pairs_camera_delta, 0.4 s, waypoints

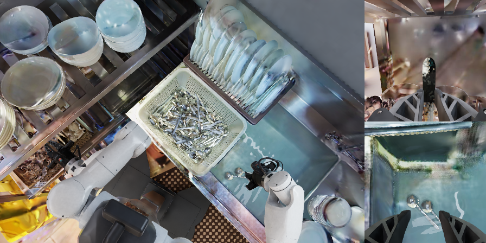R 297 217 1056, -21 -5 98, 76 -64 13, 36. L -608 97 1101, -79 -58 21, 61 -77 18, 10. Camera 1367, 0 -21 -98

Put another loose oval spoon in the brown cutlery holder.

R: position x=-102 y=-93 z=-26 rotation rx=-2.1 ry=+3.8 rz=+8.8 grip=+1 | L: position x=-44 y=-19 z=+39 rotation rx=-4.7 ry=+6.8 rz=+4.1 grip=-10
